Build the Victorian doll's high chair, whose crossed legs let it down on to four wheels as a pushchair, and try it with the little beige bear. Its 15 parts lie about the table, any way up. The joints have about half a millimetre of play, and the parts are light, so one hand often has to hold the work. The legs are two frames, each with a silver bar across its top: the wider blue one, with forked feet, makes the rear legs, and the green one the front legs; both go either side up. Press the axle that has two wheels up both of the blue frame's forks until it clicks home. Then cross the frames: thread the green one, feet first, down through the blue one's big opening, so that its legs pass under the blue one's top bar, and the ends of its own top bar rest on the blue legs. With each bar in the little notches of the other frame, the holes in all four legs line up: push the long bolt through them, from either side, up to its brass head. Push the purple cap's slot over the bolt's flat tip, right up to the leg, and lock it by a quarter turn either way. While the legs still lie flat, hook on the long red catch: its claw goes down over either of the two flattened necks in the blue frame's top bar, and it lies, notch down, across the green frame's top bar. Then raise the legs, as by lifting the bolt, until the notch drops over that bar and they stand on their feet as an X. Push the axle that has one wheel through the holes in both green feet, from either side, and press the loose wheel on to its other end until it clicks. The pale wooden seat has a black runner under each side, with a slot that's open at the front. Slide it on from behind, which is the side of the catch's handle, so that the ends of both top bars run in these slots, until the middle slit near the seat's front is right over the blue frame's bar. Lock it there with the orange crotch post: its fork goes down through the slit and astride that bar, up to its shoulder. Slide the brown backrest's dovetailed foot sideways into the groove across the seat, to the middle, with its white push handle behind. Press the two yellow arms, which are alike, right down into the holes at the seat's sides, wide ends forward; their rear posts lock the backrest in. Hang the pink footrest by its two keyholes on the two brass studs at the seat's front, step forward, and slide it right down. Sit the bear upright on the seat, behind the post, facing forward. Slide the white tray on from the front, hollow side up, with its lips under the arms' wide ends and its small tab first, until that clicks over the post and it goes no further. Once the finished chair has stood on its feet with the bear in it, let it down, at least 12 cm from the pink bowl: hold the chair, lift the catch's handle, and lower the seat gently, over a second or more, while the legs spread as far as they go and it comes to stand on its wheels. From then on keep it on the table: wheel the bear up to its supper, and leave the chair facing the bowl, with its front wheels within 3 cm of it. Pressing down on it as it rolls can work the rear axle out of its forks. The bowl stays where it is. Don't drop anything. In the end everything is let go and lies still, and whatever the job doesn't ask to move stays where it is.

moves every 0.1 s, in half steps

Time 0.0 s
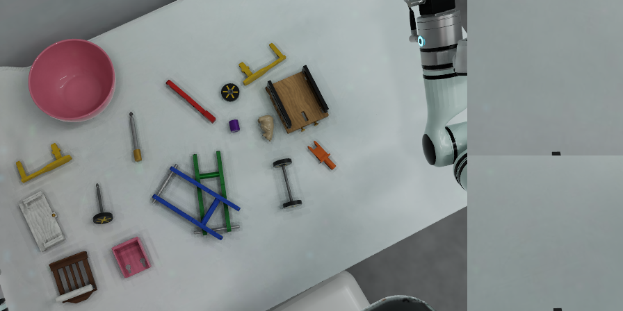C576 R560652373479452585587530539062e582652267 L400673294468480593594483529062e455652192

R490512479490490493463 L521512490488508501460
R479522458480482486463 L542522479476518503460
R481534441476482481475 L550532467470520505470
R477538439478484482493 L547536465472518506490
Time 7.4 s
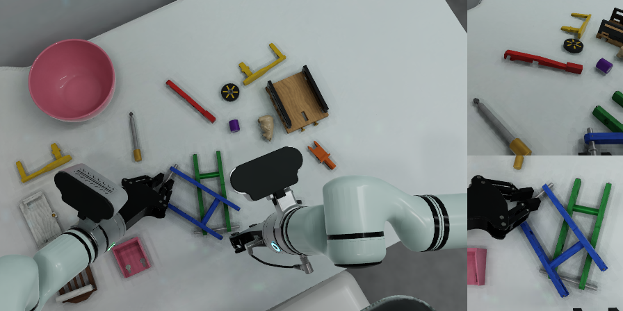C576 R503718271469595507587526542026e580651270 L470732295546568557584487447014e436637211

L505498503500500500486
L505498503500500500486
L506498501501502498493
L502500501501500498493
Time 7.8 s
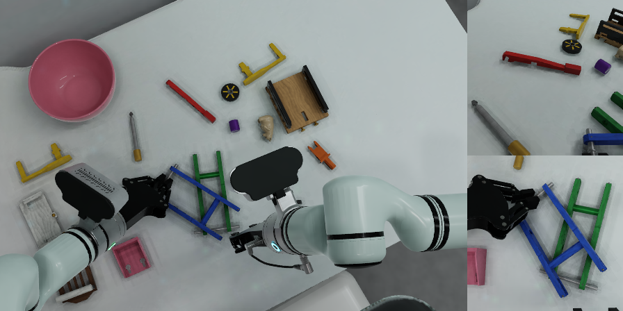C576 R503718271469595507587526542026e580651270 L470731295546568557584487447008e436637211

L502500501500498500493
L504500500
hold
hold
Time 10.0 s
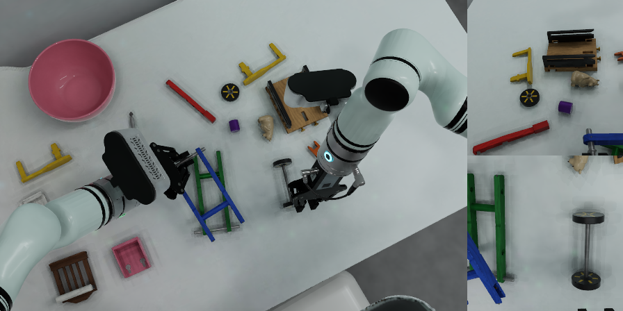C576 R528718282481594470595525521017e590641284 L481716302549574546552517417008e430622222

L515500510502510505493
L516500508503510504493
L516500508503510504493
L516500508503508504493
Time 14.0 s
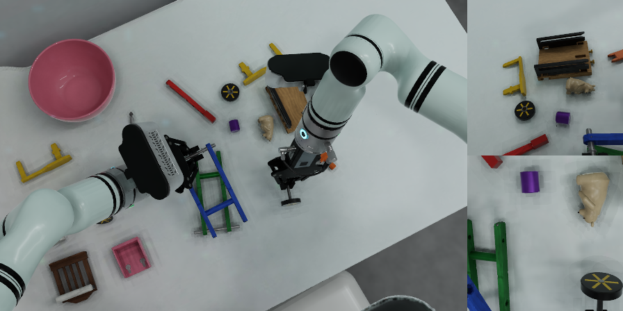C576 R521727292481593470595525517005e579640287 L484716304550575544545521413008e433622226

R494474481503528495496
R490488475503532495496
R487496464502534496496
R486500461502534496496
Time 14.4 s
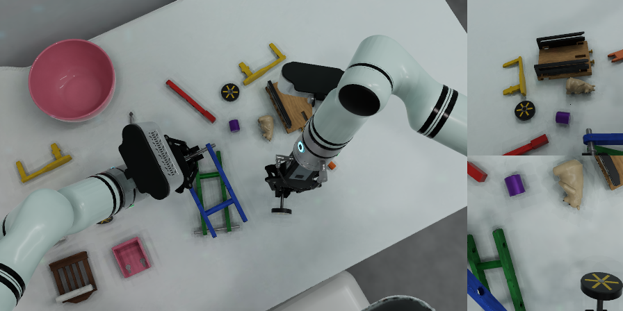C576 R518724288477595478597521490005e584644282 L484716304550575544545521413008e433622226

R482502460502534496496
R481502459502534496496
R480504456501534498496
R479506458501534498496
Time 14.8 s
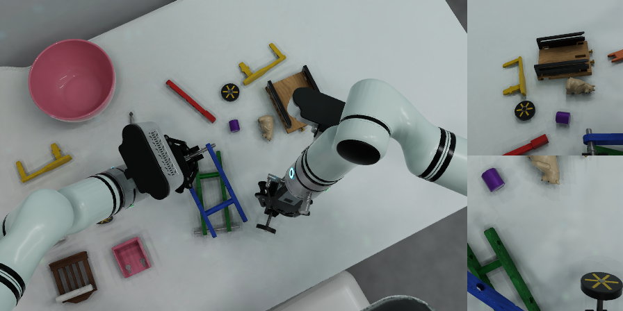C576 R514724281475596485593519469005e584648274 L484716304550575544545521413008e433622226

R479506458498534499496e501514471
R476506459500534500496e500510478
R479508462502534501496
R477508461500534500496
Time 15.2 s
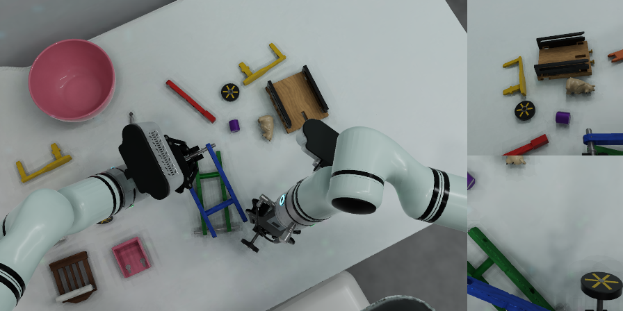C576 R509726273472596494580519443005e583652267 L484716304550575544545521413008e433622226

R476506463499536502496e494512472
R475506465499536502496e495508479
R479506471501532503496
R479506476500532504496
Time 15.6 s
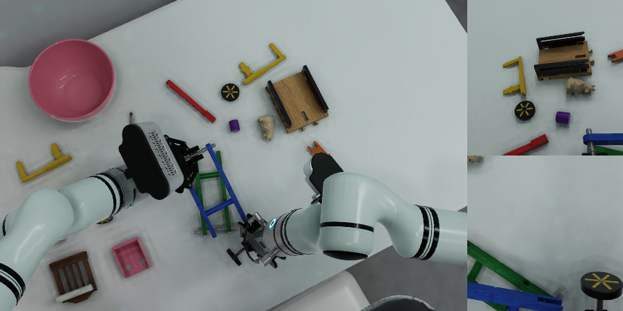C576 R504727267470595501561520424005e581654261 L484716304550575544545521413008e433622226

R487502482498520504496e497500496
R486500493498522504496e496498512
R484500505501528503496
R487500500499518502496
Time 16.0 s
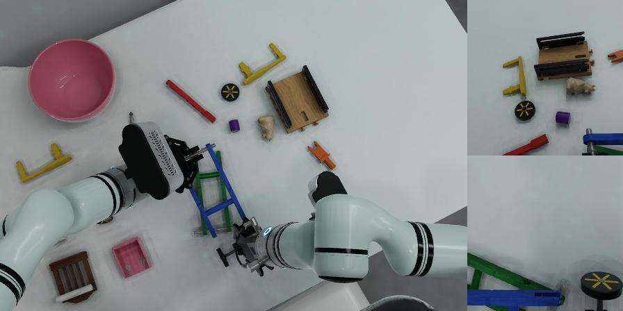C576 R501727266468595506547521414005e580655260 L484716304550575544545521413008e433622226

R493500501499506502496e497494523
R497500510e499488542
R496498516
R495496515
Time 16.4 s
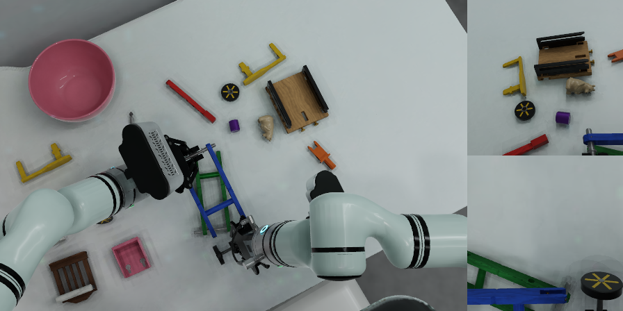C576 R500727268468594506545521413005e579653265 L484716304550575544545521413008e433622226

R495496515e491486536
R497498510e495484540
R502500505
hold
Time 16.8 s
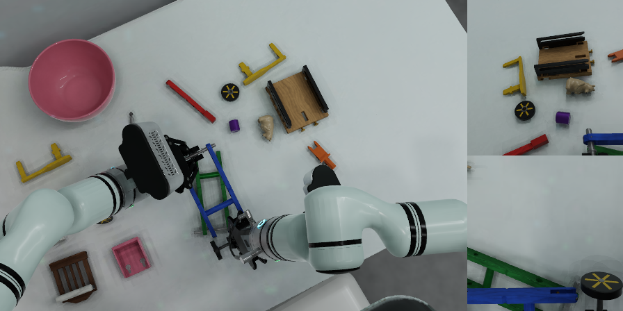C576 R499726269468594506545521413005e578651269 L484716304550575544545521413008e433622226

hold
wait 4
R495500506
R491498513501500498496
R487496520
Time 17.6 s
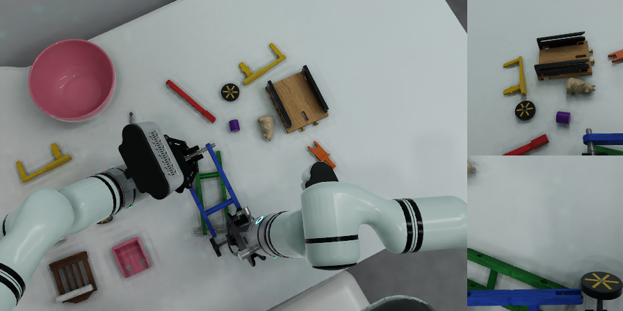C576 R498726271468595507545521413005e577651271 L484716304550575544545521413008e433622226

R486494520e483480538
R489494521e484476544
R491494522
R494496517
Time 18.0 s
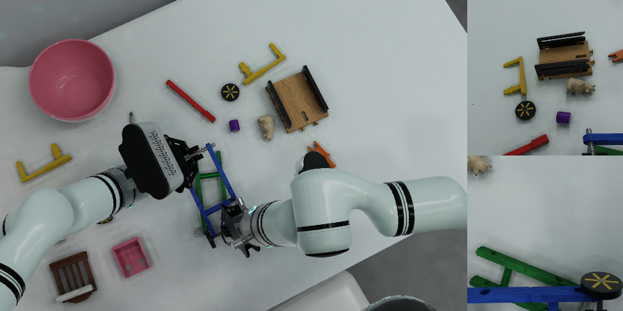C576 R496725274469595506545521413005e575647277 L484716304550575544545521413008e433622226

R492498516
R491496518e489482526
R492496516e489478530
R494496517
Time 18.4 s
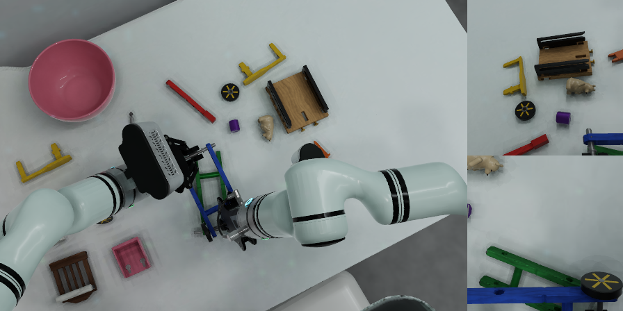C576 R495725276469595506545521413005e573645280 L484716304550575544545521413008e433622226

R492496516
R494498512
R495498509
R496498507
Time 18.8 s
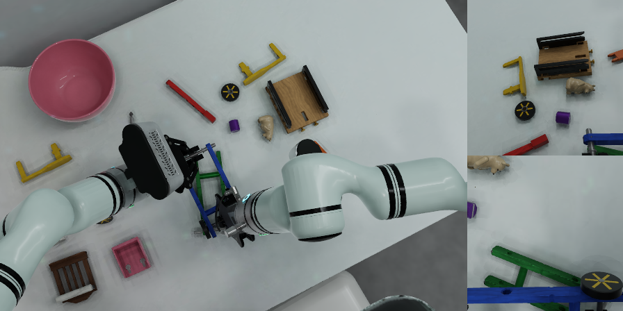C576 R494725278469595506545521413005e572644281 L484716304550575544545521413008e433622226

R498498504
R498498504
R498498504
hold
R499500502500502500514
R499500502500500500508
R499500502500500500505
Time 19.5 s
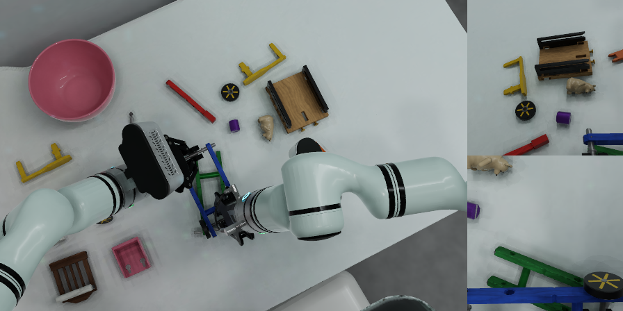C576 R494724278469595507545521413013e572644281 L484716304550575544545521413008e433622226

hold
hold
hold
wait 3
R507482499
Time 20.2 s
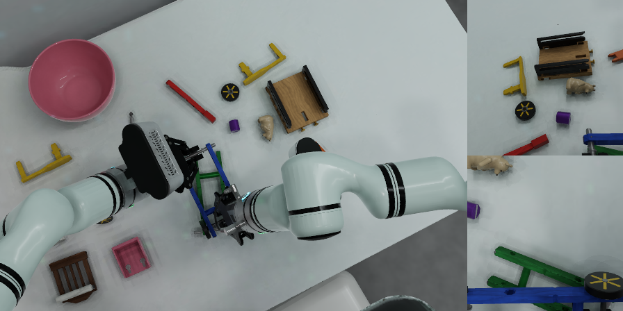C576 R494724278469595507545521413012e573644281 L484716304550575544545521413008e432621225

R513464497
R513444496496504507506 L479490485
R512432495493508514506 L459482470
R512460499494506508500 L459488479
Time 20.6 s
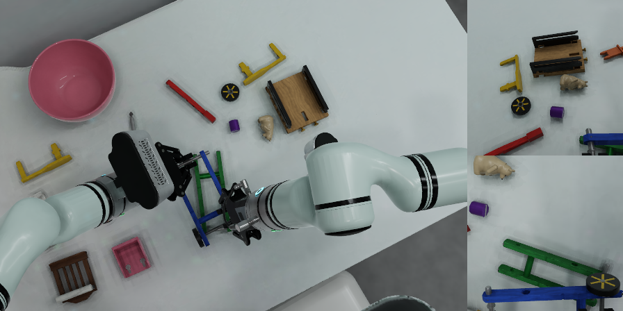C576 R496714277464593505541521411017e577643283 L482714300551575543544521413008e429620223

R507476499493506510500e530494506 L455492477
R502474496490510515500 L453490465
R502468496488512519500 L434492457
R498482495486512520500 L435504460497496501493
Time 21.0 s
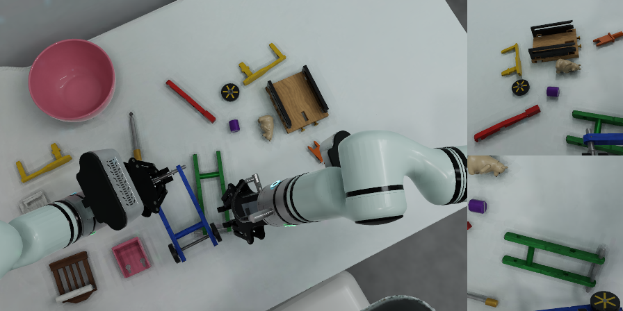C576 R496708277455589502534519408017e585642283 L473713294550575543544521413008e424619216

R497494496484512519500 L438516459
R499502497485510517500 L439522460
R503502499493506510500 L460514477
R502520496487510512500 L483504494
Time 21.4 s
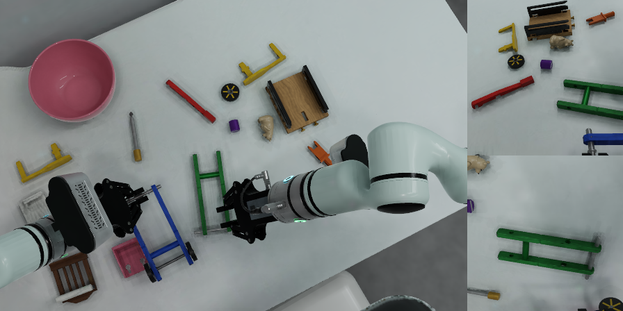C576 R495707276444583497525513404017e594644279 L463716287550575543545520413008e422620209

R492532494480512521500 L498496504
R502532496485510512500 L496498503
R502528496490508506500 L496498503
R493524492491504509500 L496498503
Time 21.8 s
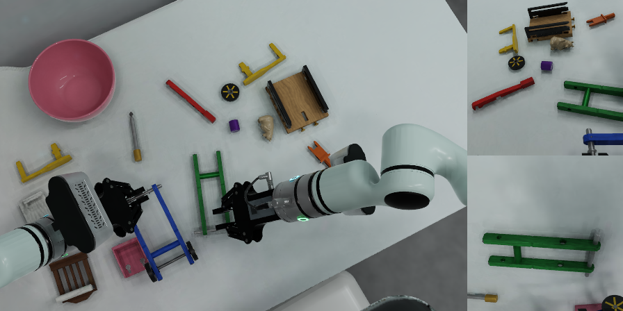C576 R493713276436576493519507402017e599645274 L463716287550575543545520413008e422620209

R497528492492504507500 L496498503
R498522495493504505500
R498518495493504505500
R498516495493504505500
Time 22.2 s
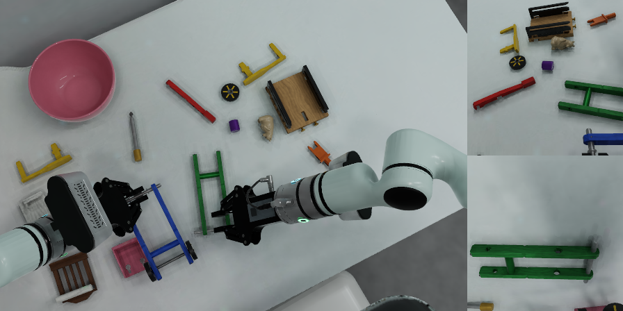C576 R492717275432573491516503401017e600645272 L463716287550575543545520413008e422620209

R498516495495502504500
R498516495495502504500
R498512495496502503500
R501508494
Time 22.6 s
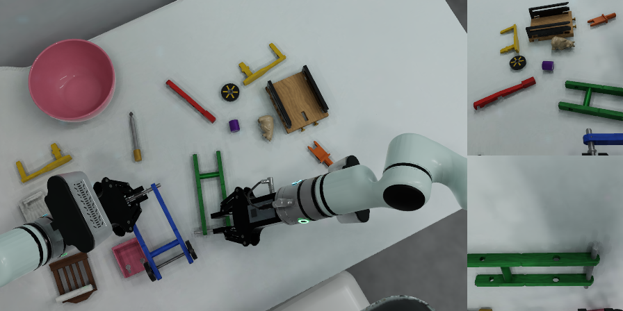C576 R492719275430571491514501401017e600646272 L463716287550575543545520413008e422620209

R498502495
R500502496
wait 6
R518516500
R534534504
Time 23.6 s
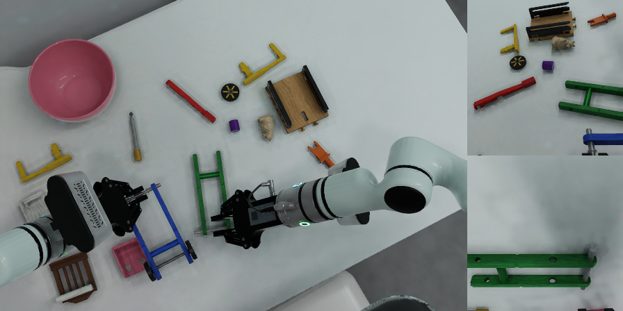C576 R493721274430570490515501401017e601646271 L463716287550575543545520413008e422620209

R530530506
R503526504498502499493
R485526499497500501493
R486528497498500499495
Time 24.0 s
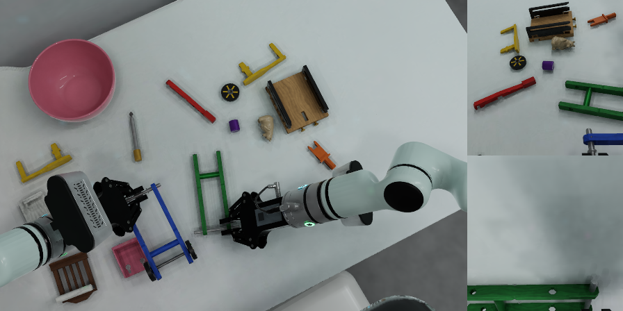C576 R495727275430571490515500401011e600646272 L463716287550575543545520413008e422620209

R485518499
R483514498
R483512498
R487510498
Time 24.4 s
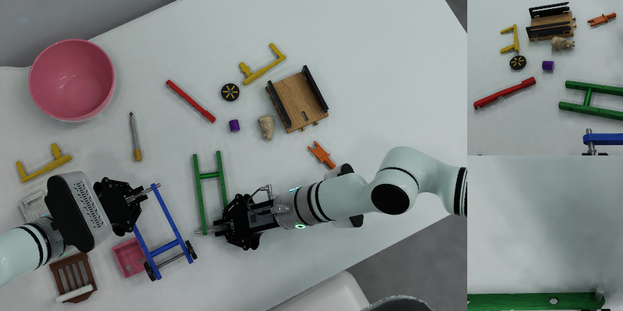C576 R492731274430571490515500401011e596647272 L463716287550575543545520413008e422620209

R487508498
R488508501
R487506500
R491506500
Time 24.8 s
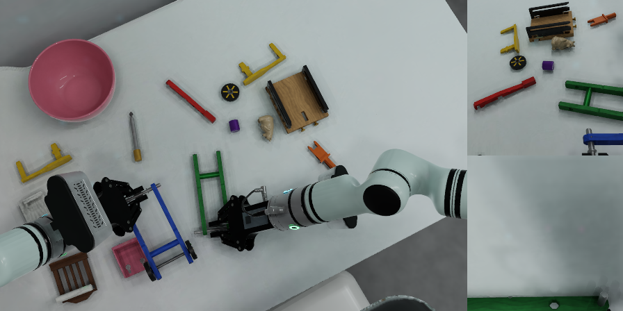C576 R490732274430571490515500401011e594648271 L463716287550575543545520413008e422620209

R494504499
R496502500
hold
R497500501500500500489
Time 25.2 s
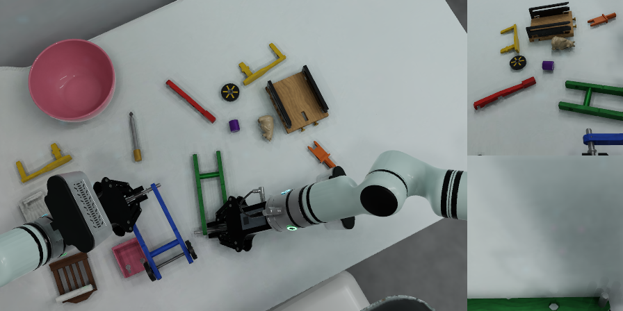C576 R490733274430571490515500401008e593648271 L463716287550575543545520413008e422620209

R499500502500500500489
R500498500500500500495
R500498500500500500495
R500498500500500500495
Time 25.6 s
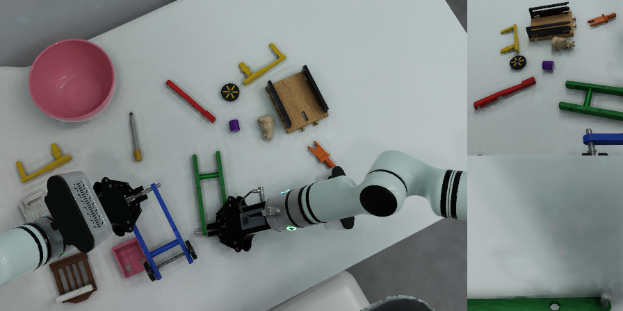C576 R489733274430571490514500401006e593648271 L463716287550575543545520413008e422620209

hold
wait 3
R500482500
R500464500
R516448499
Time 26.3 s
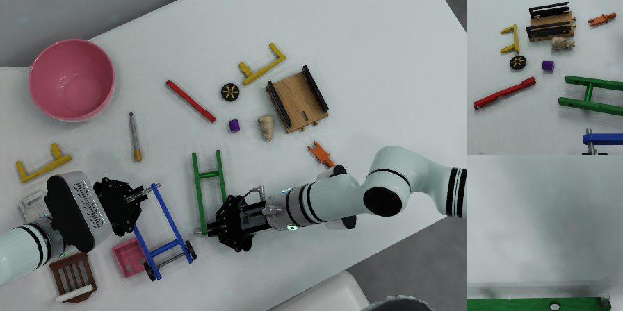C576 R490728273430571489514499401006e596647272 L463716287550575543545520413008e422620209

R536444496
R554442474496494498495
R561440450490488497495
R539450437487484495495
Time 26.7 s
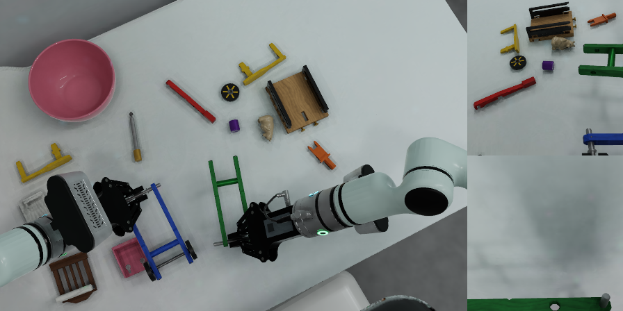C576 R499716267432571483520495402006e606643272 L463716287550575543545520413008e422620209

R515462436487484495495
R500464435488484496495
R487472437490486497495
R475476435490484497495
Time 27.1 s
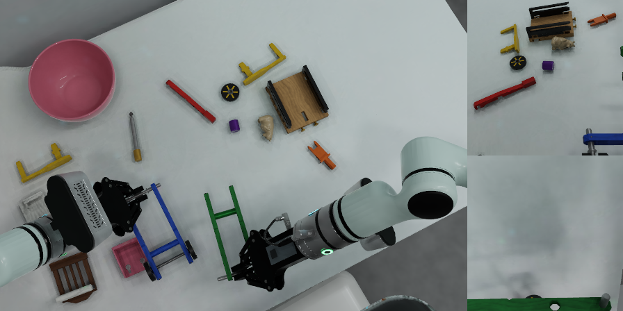C576 R500711255436572471528487405006e605641275 L463716287550575543545520413008e422620209

R467474436490484497495
R459476439490486497495
R455482443490486497495
R457486451490488497495
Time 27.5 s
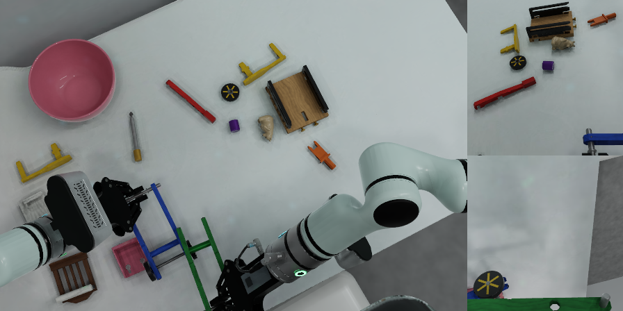C576 R493706243441570460537479409006e594644278 L463716287550575543545520413008e422620209

R474492471494492499495
R475494483496494500495
R471498487494494499495
R467494485496494500495
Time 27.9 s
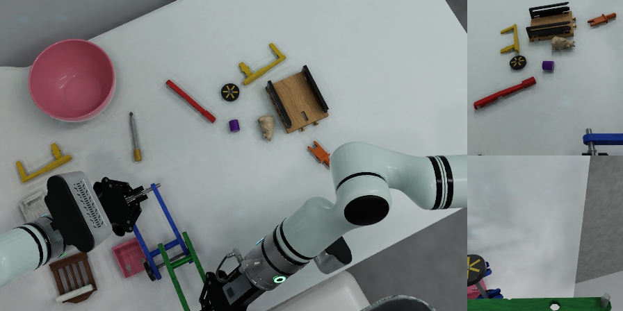C576 R487705238444569454541474413006e586644280 L463716287550575543545520413008e422620209

R476498490496494498495
R485498490
R487500503
R491502509
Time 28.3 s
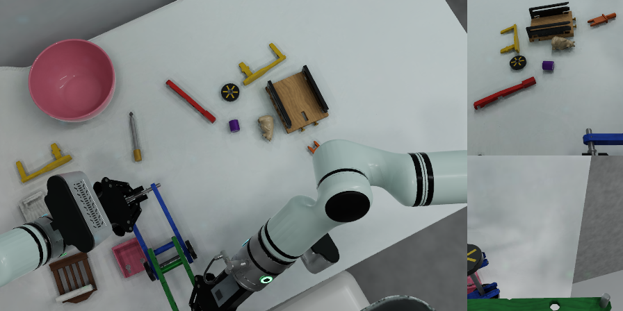C576 R484705237446569451544473414006e581644281 L463716287550575543545520413008e422620209

R491504513
R492502512
R490502511
R494502508
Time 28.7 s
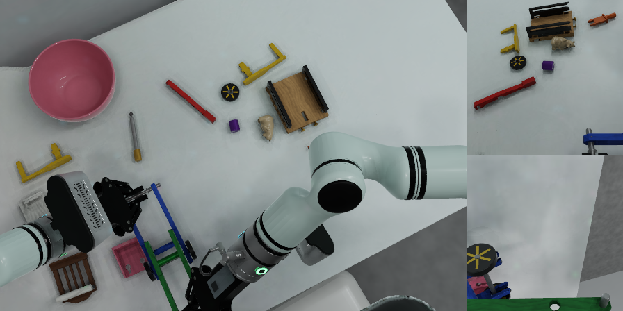C576 R482706240446569451543473414006e580644282 L463716287550575543545520413008e422620209

R496500503
Re498494508
Re498494508
hold
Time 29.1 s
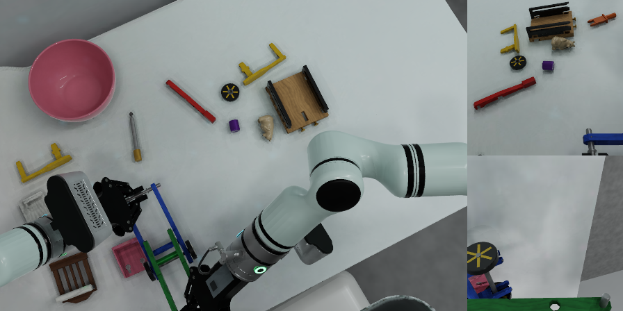C576 R482706240446569451544473414006e579643283 L463716287550575543545520413008e422620209

hold
hold
R496504507499500502495
R494510517
R489510521
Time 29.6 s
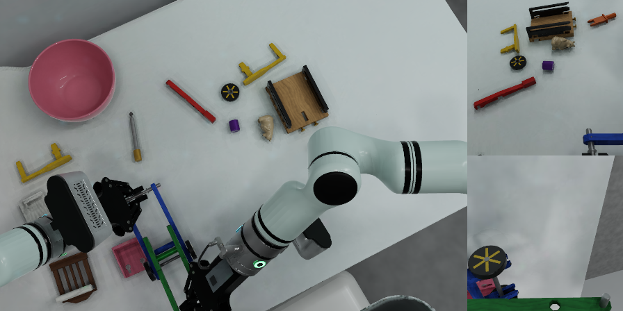C576 R481707242446568451544473414006e579643283 L462716287549575543545520413008e422620209

R488506519
R490504515
R492506516
R493504514
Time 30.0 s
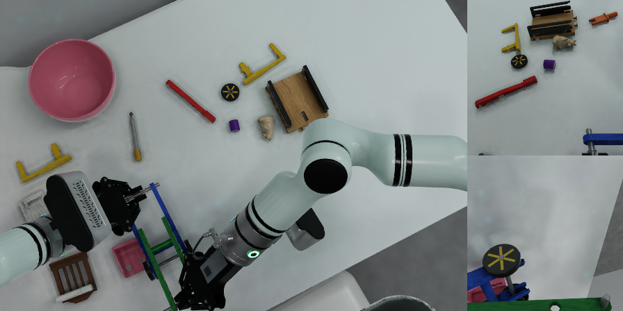C576 R480708245446568450544473414006e577643283 L462716287549575544545521413008e422620209

R493504514
R494504512
R493504514
R495504509
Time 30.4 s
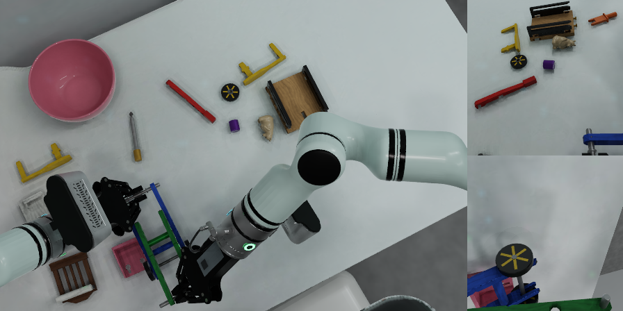C576 R478709247446568450544473414006e576642284 L462716287549575543545520413008e422620209

R497502505e500492509
Re502492510
hold
hold
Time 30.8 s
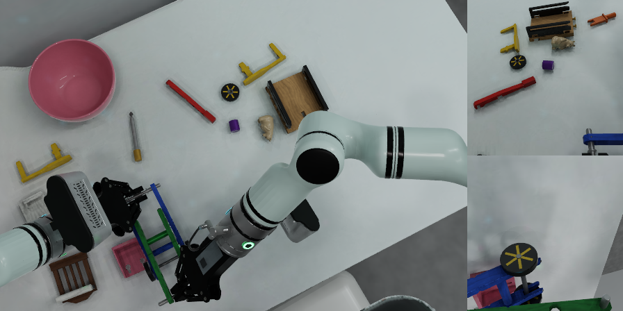C576 R478709247446568451544473414006e575642285 L462716287550575543545520413008e422620209

hold
R506498492497500501495
R512496481494500499495
R514496478494500499495
R510494480495500497495
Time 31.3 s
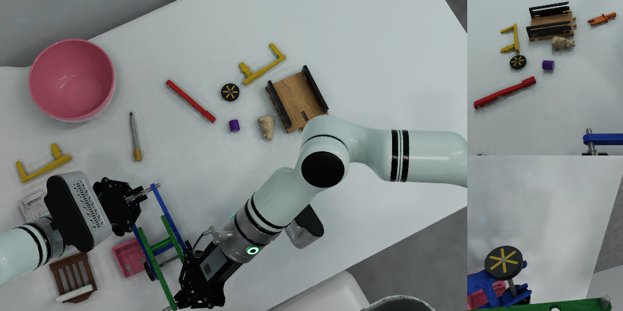C576 R480708244446567449543470415006e577642284 L462716287550575543545520413008e422620209

R508496484
R508496484498498499495
R510498485496498500495
R509498487
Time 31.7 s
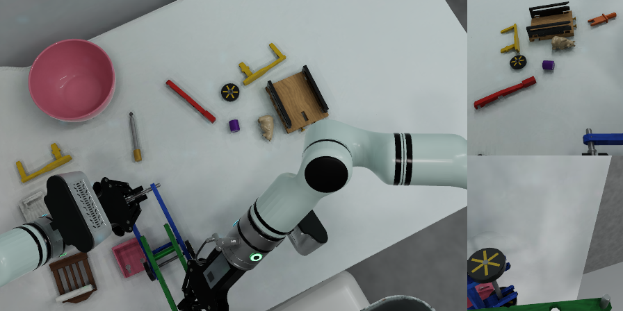C576 R481707242447566447544468416006e577642284 L462716287549575543545520413008e422620209

R507498490496500498495
R504498493e501494507
hold
hold
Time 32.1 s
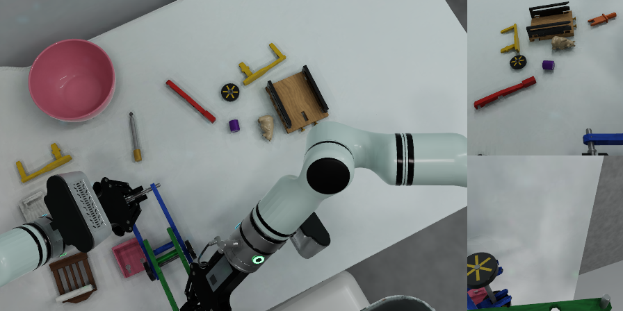C576 R482707241447566446544466417006e578642284 L462716287549575543545520413008e422620209

hold
hold
R496502507
R493504514
R490506520
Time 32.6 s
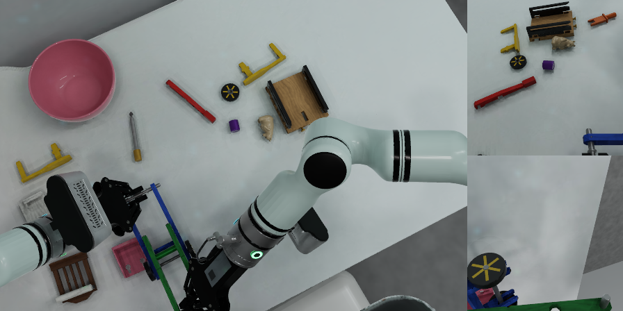C576 R482708242447566446544466417006e577642285 L462716287549575543545520413008e422620209

R489504517
R490504515
R493504514
R493504510
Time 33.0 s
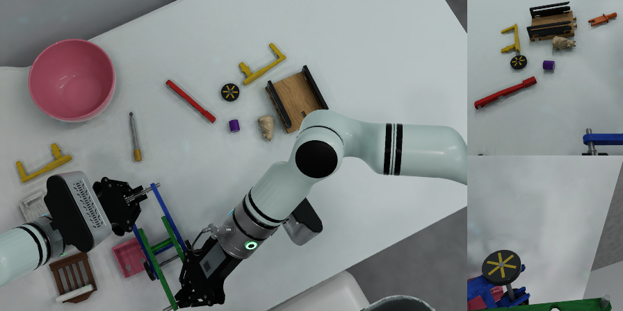C576 R480709245447566446544466417006e575641285 L462716287549575543545520413008e422620209

R493504510
R492504512
R495502511
R497500505
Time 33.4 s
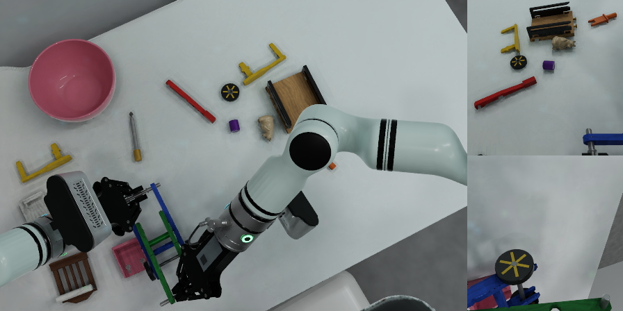C576 R479709247447566446544466417006e573641285 L462716287549575543545520413008e422620209

hold
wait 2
R491506518
R483510534
R474514547
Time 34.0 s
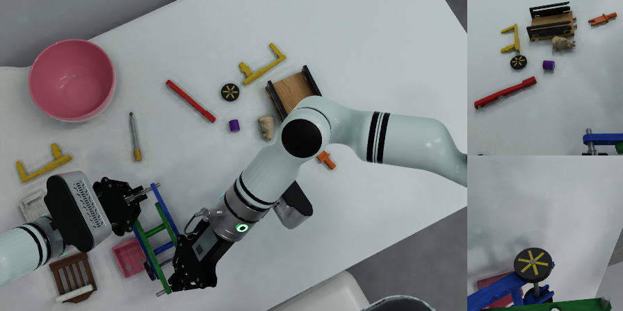C576 R477710251447566446544467417006e570641285 L462716287549575543545520413008e422620209

R472516551
R472516551
R476512542
R484508528
